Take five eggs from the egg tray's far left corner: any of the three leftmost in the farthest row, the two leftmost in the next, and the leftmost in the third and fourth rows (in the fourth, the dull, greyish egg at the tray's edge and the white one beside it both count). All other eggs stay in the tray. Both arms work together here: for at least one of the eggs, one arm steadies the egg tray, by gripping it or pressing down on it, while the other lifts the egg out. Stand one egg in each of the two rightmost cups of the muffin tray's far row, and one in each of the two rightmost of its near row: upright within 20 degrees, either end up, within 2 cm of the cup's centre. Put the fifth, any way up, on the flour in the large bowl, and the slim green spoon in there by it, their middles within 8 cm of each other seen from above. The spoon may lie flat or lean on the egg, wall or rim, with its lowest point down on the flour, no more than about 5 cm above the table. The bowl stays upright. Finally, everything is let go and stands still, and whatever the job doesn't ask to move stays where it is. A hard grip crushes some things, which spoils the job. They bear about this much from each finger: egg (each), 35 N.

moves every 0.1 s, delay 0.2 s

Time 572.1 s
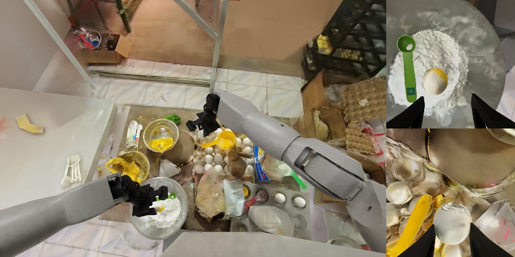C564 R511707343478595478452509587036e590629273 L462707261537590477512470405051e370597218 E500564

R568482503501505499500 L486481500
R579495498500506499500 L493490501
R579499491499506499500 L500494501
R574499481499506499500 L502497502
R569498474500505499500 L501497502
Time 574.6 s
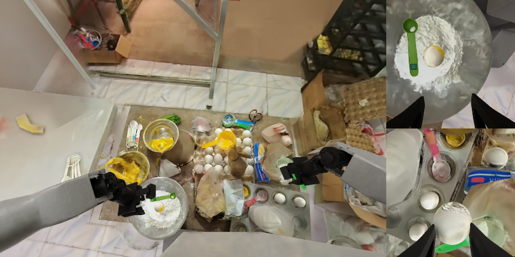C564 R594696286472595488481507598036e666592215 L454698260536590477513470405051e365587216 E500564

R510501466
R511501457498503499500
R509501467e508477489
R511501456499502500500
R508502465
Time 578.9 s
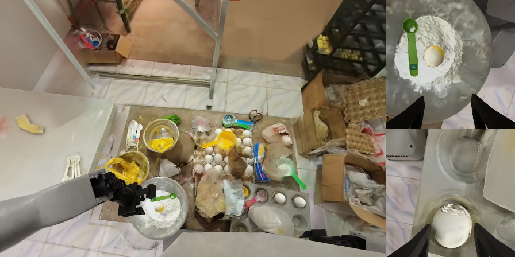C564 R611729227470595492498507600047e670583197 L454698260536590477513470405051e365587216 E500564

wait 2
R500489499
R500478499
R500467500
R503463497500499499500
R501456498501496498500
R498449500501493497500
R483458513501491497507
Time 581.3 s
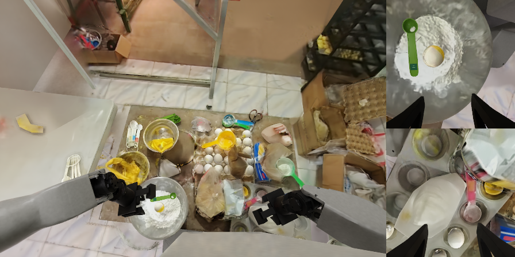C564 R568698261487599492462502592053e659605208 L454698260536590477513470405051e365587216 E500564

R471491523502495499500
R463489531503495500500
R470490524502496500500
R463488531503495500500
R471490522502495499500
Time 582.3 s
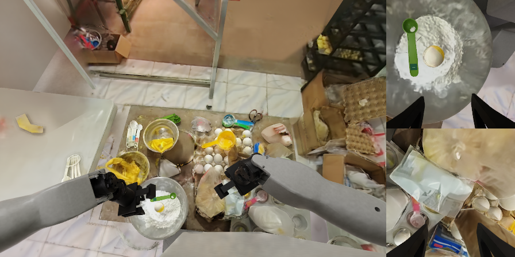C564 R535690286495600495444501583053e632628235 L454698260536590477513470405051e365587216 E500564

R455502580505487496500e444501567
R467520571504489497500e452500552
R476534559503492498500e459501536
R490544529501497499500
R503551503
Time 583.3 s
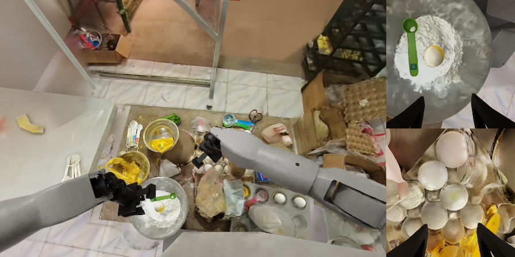C564 R520718317501600500430500571053e605635256 L454698260536590477513470405051e365587216 E500564

R498502497
R499500497
R499500497
R499500497
R500500498
R500500499
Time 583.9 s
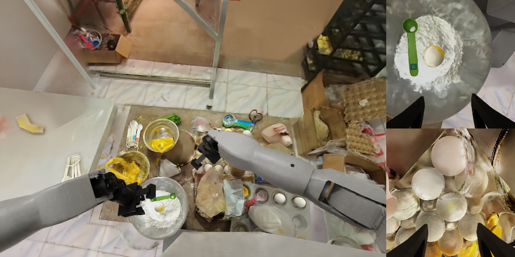C564 R519720317500600501430500571053e603636256 L454698260536590477513470405051e365587216 E500564

hold
hold
R499506500
R497514499
R498518499
R497518498
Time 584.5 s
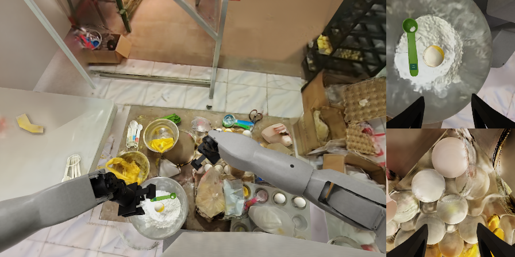C564 R519722318500600501430499571053e602636255 L454698260536590477513470405051e365587216 E500564

R498514499
R499510500
R499505499500500500495
R499501499500500500495
R499499500500500500492
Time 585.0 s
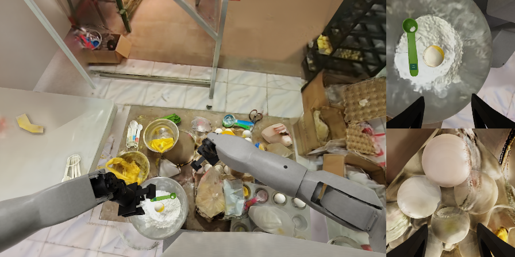C564 R519728318500600501430499572052e600637255 L454698260536590477513470405051e365587216 E500564

R499499500500500500492
R499499500500500500492
R499499500500500500492
R499499500500500500492
R499499500500500500492
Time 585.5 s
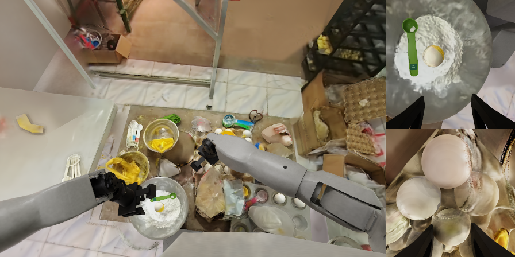C564 R519729318500600501430499572038e599638254 L454698260536590477513470405051e365587216 E500564

R500499500500500500495
R500499500500500500495
R500499500500500500506
hold
hold
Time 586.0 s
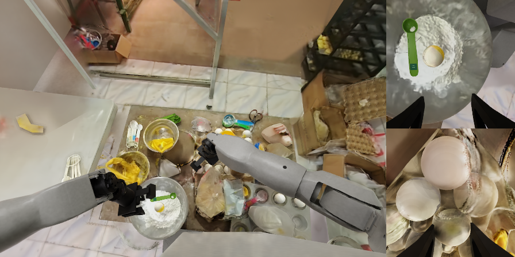C564 R518729317500600501430499572037e600638254 L454698260536590477513470405051e365587216 E500564

hold
R500489500
R500480500
R500470501
R501465503
R500453504
R498443505
R496432505
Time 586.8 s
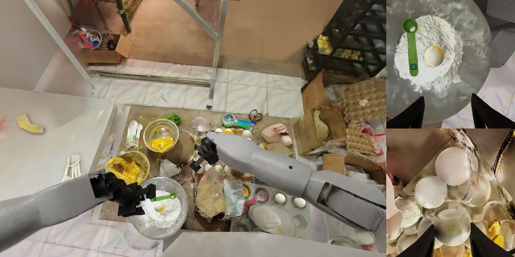C564 R518719315501600499429501570037e603636255 L454698260536590477513470405051e365587216 E500564

R495427504
R502435490
R509445476501501501500
R524465456500502500500
R533481443500503499500e550481481
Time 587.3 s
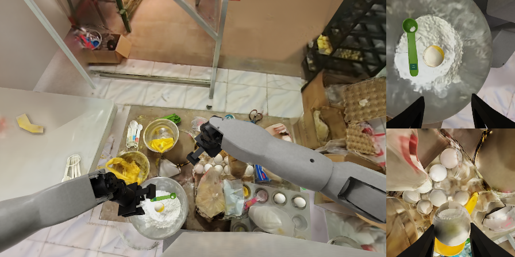C564 R516687313499600501430499571037e612630259 L454698260536590477513470405051e365587216 E500564

R544497438499503499500e557477473
R552501444499503499500
R560506454501505499500e559473457
R565514452500505499500e559468452
R568518448499504499500e558463447
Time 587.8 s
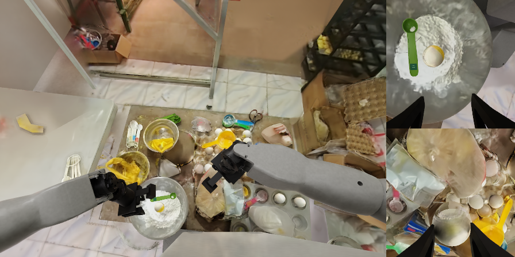C564 R531681288499600500433499574037e632623248 L454698260536590477513470405051e365587216 E500564

R568519445499504499500e555460445
R552514456498503499500e541467458
R552514453498503499500e538464458
R534508468
R536509463498502498500
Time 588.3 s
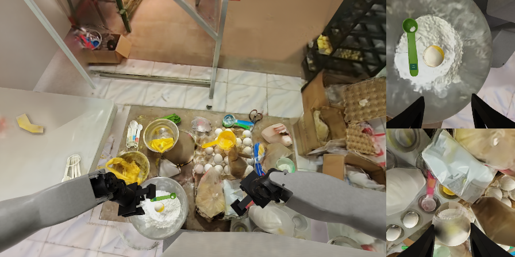C564 R555688271499600502437498577037e653610230 L454698260536590477513470405051e365587216 E500564

R537511458500502500500
R549514445499503499500
R556517438497504497500
R551517438497504498500
R541515449498503499500
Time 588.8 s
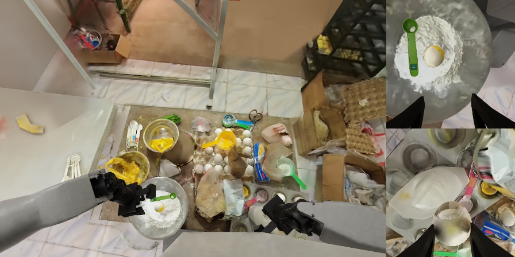C564 R573695252499600503440497580037e665595216 L454698260536590477513470405051e365587216 E500564

R536516456498502498500
R524526474499502498500
R513535487499502499500
R502537497
R496534499
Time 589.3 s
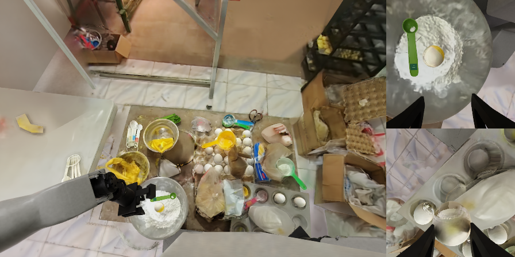C564 R590706230501600500443500582037e670583207 L454698260536590477513470405051e365587216 E500564

R495525499
R497517499e493514493
R498508499e496506493
R500502495
R500499497
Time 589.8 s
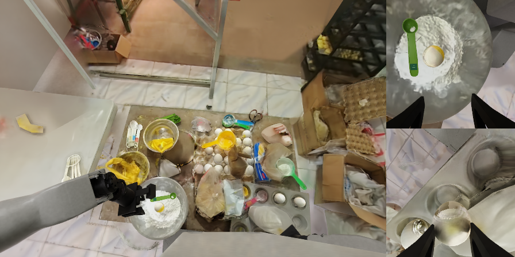C564 R589720232500600501444499583037e666592205 L454698260536590477513470405051e365587216 E500564

hold
hold
R503504498
R505509496
R505514497
R502514497
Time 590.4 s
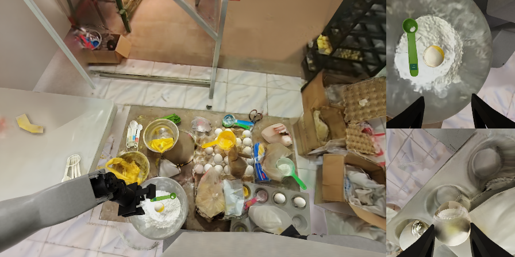C564 R591722231500600501444499583037e666594205 L454698260536590477513470405051e365587216 E500564

R498514499
R498513500
R499510500
R498507500
R498503500500500500514
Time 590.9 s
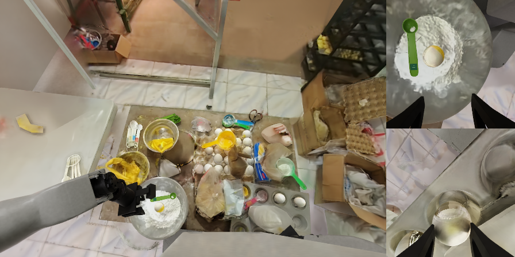C564 R592728231500600501444500583037e664597204 L454698260536590477513470405051e365587216 E500564

R499502500501501500511
R499501500501500501507
hold
hold
hold
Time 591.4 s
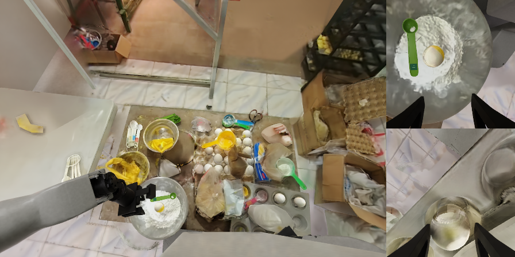C564 R591730230500600501444499583047e663598204 L454698260536590477513470405051e365587216 E500564

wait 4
R500490500
R500482500
R500473500
R502470500
R504465500
R506462500
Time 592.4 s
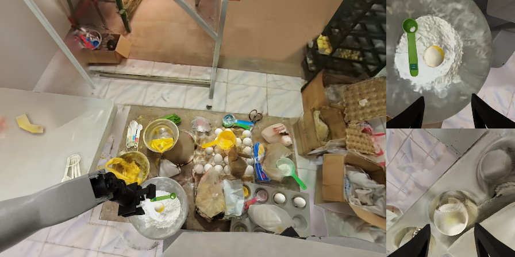C564 R591723230499600501443499582047e666593204 L454698260536590477513470405051e365587216 E500564

R506461500
R507463501
R505471501
R504479500
R502489500
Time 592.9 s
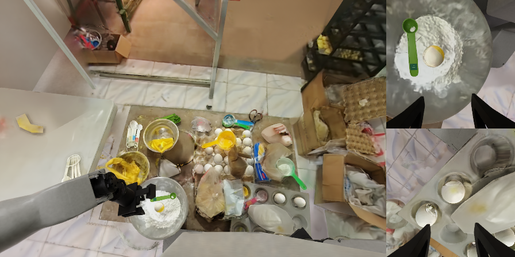C564 R593705229499600501443499582047e671581205 L454698260536590477513470405051e365587216 E500564

R501495500
R499497501
R498498501
R498498501
R499498500
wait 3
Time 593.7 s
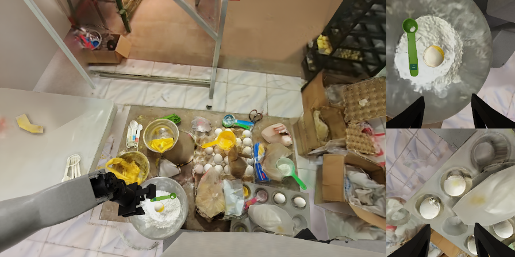C564 R594703229499600501443499582047e673577205 L454698260536590477513470405051e365587216 E500564

hold
hold
hold
hold
hold
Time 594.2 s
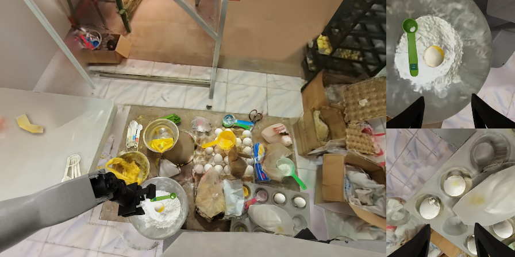C564 R594703229499600501443499582047e673577205 L454698260536590477513470405051e365587216 E500564

hold
hold
hold
hold
hold
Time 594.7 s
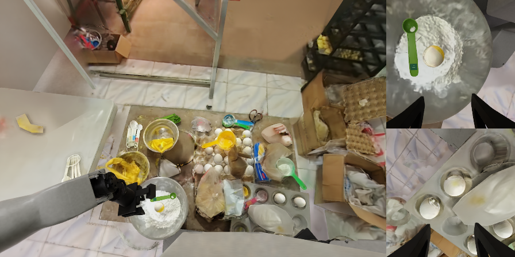C564 R594703229499600501443499582047e673577205 L454698260536590477513470405051e365587216 E500564

hold
hold
hold
hold
hold
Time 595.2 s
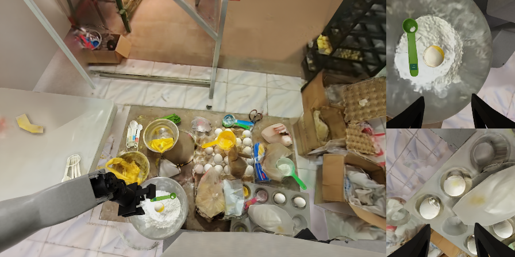C564 R594703229499600501443499582047e673577205 L454698260536590477513470405051e365587216 E500564

done
